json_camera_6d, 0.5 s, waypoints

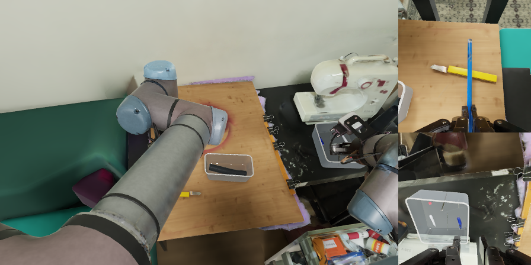R 415 42 720, 8 0 100, -100 5 8, 29. L -85 95 775, 2 78 62, -99 12 -11, 6. Camera 785, 1 -58 -82
{"right": {"position": [0.415, 0.042, 0.720], "rotation": [0.051, 0.999, -0.009, -0.995, 0.052, 0.085], "gripper": 0.029}, "left": {"position": [-0.085, 0.095, 0.775], "rotation": [0.159, 0.614, -0.773, -0.987, 0.118, -0.110], "gripper": 0.006}}

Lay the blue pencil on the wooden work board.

{"right": {"position": [0.415, 0.042, 0.720], "rotation": [0.051, 0.999, -0.007, -0.995, 0.052, 0.083], "gripper": 0.030}, "left": {"position": [-0.088, 0.127, 0.821], "rotation": [0.120, 0.614, -0.780, -0.992, 0.099, -0.075], "gripper": 0.000}}
